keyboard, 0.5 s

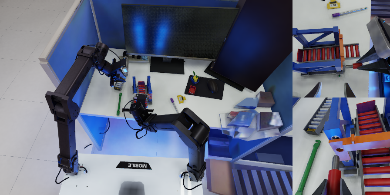R -41 852 524, -25 49 84, 95 27 13, 13. L -97 702 587, 69 73 4, 1 4 -100, 24. Camera 946, 2 83 56, 100 -3 0

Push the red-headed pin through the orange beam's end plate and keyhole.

R> w1 x13
